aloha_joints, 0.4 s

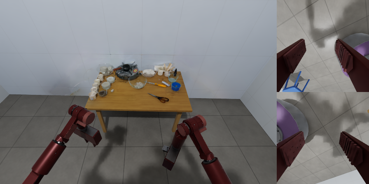R joints 138 -86 -114 -89 17 115 -31, 447 -172 144, 0 0 -100, 84 -54 0, 57. L joints 40 94 -63 -78 -12 109 -2, 541 278 143, -1 0 -100, -44 -90 0, 49. Base. Camera 181 -1 892, 73 0 -69, 0 -100 0
[0.703, 1.633, -1.106, -1.370, -0.209, 1.909, -0.040, 0.53, 2.405, -1.495, -1.982, -1.546, 0.292, 2.008, -0.545, 0.62, 0.000, 0.000, 0.000]

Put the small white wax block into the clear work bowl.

[0.702, 1.634, -1.106, -1.368, -0.206, 1.911, -0.042, 0.53, 2.407, -1.497, -1.982, -1.546, 0.294, 2.008, -0.545, 0.61, 0.005, 0.000, 0.000]
